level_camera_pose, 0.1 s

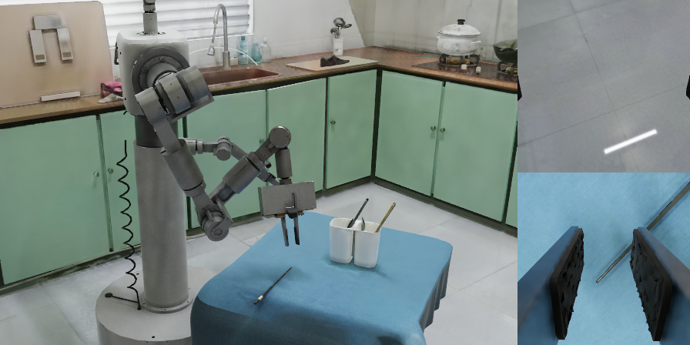R 100 815 1631, 11 95 -31, -97 3 -24, 25. L 77 948 2474, 71 66 24, 29 4 -96, 94. Base. Camera 930, 0 34 94, 100 0 0
R525704658511595469403503476025 L519737868571566524529504404094 B500500500

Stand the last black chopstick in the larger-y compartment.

R518712651503598483400501492025
